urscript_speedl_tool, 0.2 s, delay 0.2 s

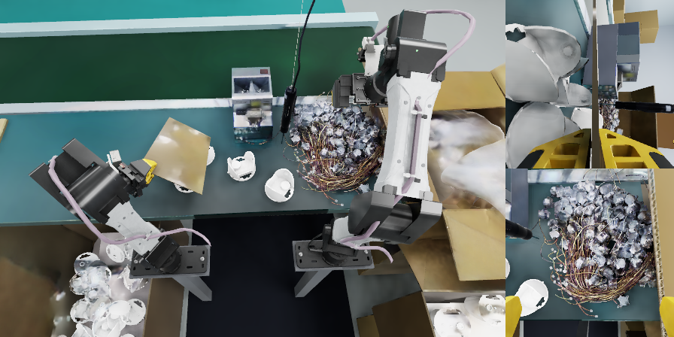R 248 544 489, -2 88 48, 100 1 3, 94. L -293 764 440, 62 21 76, 20 -97 11, 3. Camera 865, -1 87 49, 100 1 0

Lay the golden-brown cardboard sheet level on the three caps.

speedl(in_tool([0.000, 0.000, 0.000, 0.00, 0.00, 0.00]), a=5) # right
rq_move(0) # right
speedl(in_tool([0.001, -0.017, 0.001, -0.06, 0.04, 0.05]), a=5) # left
rq_move(255) # left
